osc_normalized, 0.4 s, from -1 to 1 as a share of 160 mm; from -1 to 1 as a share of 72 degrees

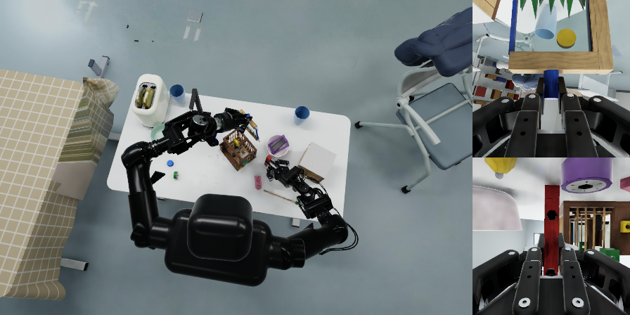R 407 -163 65, 61 69 -38, -75 66 0, 17. L 507 -40 335, 51 -65 -56, 69 70 -19, 16. Camera 10 -71 1444, 28 5 -96, 14 -99 -1

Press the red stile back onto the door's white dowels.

[0.016, 0.021, 0.291, -0.015, 0.007, -0.006, 0.97, 0.000, 0.000, 0.000, 0.000, 0.000, 0.000, 0.93]
